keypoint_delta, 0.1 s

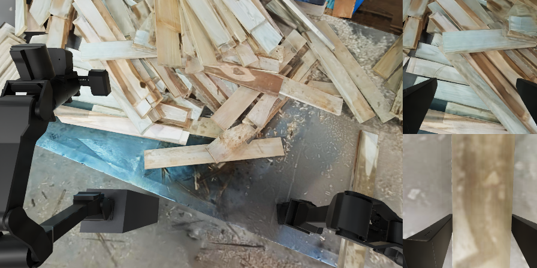R 506 791 -56, 11 96 25, 94 -3 -34, 57. L -318 554 350, 1 67 74, 100 1 -2, 86. Camera 818, 1 95 31, 100 -1 0

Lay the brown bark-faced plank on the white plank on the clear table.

R500505500513500496487501504 L500500500500500500500500500
